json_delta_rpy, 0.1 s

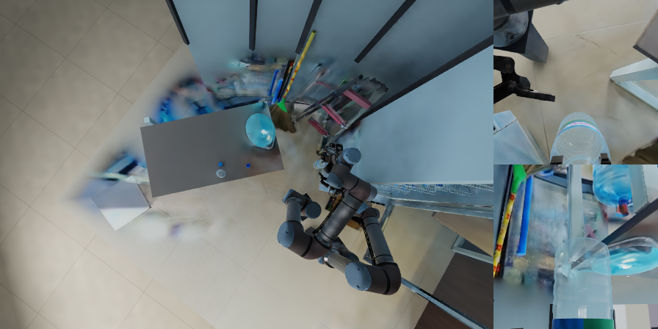R 197 410 227, 2 93 -36, -100 3 0, 87. L 198 446 297, 1 0 -100, -17 98 0, 28. Camera -272 614 1488, 6 9 -99, 82 -58 0

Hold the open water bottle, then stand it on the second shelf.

{"left": {"position": {"x": -0.7, "y": -2.7, "z": -0.2}, "grip": 0.00}}
